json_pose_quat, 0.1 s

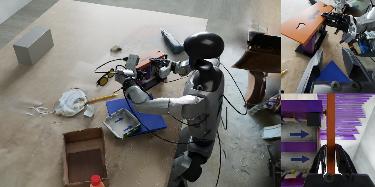R 305 -248 158, 100 6 3, -3 0 100, 16. L 299 -108 179, -22 -85 -48, -96 11 26, 36. Camera -112 938 1047, 28 -70 -66, -93 -38 0
{"right": {"position": [0.305, -0.248, 0.158], "rotation": [0.493, 0.478, 0.506, 0.522], "gripper": 0.016}, "left": {"position": [0.299, -0.108, 0.179], "rotation": [0.448, 0.620, -0.594, 0.249], "gripper": 0.036}}

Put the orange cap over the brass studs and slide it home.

{"right": {"position": [0.305, -0.246, 0.157], "rotation": [0.490, 0.478, 0.508, 0.522], "gripper": 0.000}, "left": {"position": [0.299, -0.107, 0.179]}}
